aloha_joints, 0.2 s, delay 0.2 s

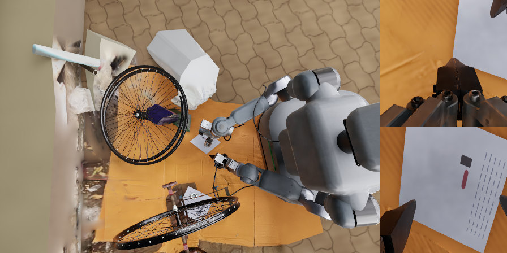R joints -69 76 13 93 89 -35 67, 345 -163 46, 16 8 -98, -56 -81 -16, 75. L joints 76 -83 2 -87 8 27 8, 351 -67 52, 52 -45 -73, -65 -76 0, 0. Camera 484 -5 1532, -3 -17 -98, -98 19 0
[1.328, -1.444, 0.030, -1.512, 0.139, 0.478, 0.145, 0.00, -1.208, 1.334, 0.226, 1.630, 1.548, -0.614, 1.166, 0.74]

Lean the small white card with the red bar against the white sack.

[1.123, -1.470, 0.138, -1.281, 0.052, 0.392, 0.137, 0.00, -1.132, 1.346, 0.218, 1.537, 1.690, -0.458, 1.307, 0.74]
